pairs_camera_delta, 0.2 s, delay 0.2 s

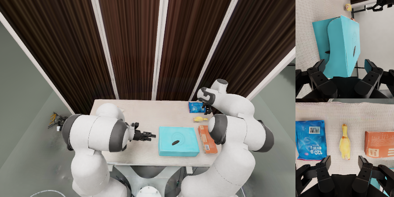R 484 100 1110, -3 65 76, 2 76 -65, 60. L 37 298 979, 93 25 28, 37 -50 -78, 85. Camera 1060, 3 -65 -76

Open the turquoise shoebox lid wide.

R: position x=-1 y=+0 z=-1 rotation rx=+0.0 ry=-0.1 rz=+0.0 grip=+1 | L: position x=+52 y=+21 z=+25 rotation rx=-0.1 ry=+0.1 rz=+0.2
